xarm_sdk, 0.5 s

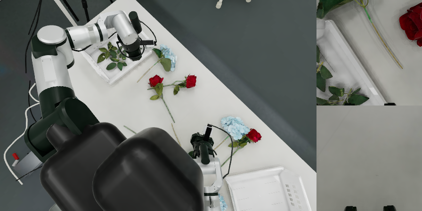R 329 -134 86, 47 29 -83, 50 -86 -2, 23. L 372 414 196, 8 -5 -100, -56 -83 0, 24. Camera 153 20 1056, 13 13 -98, 72 -69 0
right.set_servo_cartesian([329.1, -133.8, 85.6, -178.8, -33.8, 29.5])
right.set_gripper_position(229)
left.set_servo_cartesian([372.0, 414.4, 196.1, -180.0, -5.6, -33.8])
left.set_gripper_position(238)

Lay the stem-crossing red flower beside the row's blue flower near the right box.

right.set_servo_cartesian([321.3, -109.2, 91.5, -178.3, -34.7, 36.0])
right.set_gripper_position(232)
left.set_servo_cartesian([372.0, 414.4, 196.1, -180.0, -5.7, -33.9])
left.set_gripper_position(234)
